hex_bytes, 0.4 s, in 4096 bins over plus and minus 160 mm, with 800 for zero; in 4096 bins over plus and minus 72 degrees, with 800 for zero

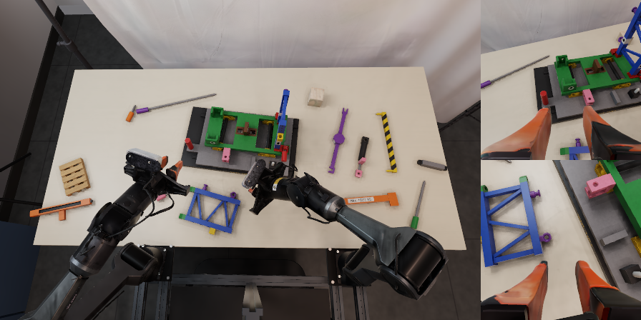R 20 845 213, -48 84 25, 52 3 86, 30. L -196 696 237, 29 60 75, 94 -2 -35, 29. Camera 980, -3 94 33, 100 3 0

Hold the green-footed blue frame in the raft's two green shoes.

8BE634BA68777CB717B257BF71C6D584B88C804B3F
